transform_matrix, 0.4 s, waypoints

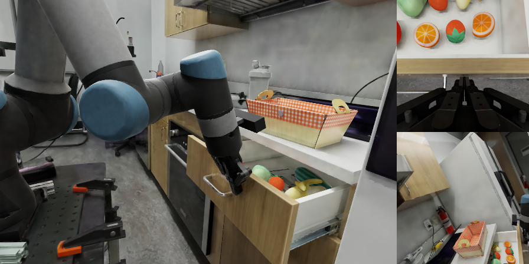R 486 -80 132, 37 3 -93, 9 -100 0, 1. Camera 223 -466 388, 37 89 -27, 93 -37 5
matrix: 0.926 0.087 0.368 0.486 0.081 -0.996 0.030 -0.080 0.369 0.002 -0.929 0.132; gripper: 0.001

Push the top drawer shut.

matrix: 0.881 0.086 0.466 0.522 0.078 -0.996 0.036 -0.077 0.467 0.005 -0.884 0.135; gripper: 0.000
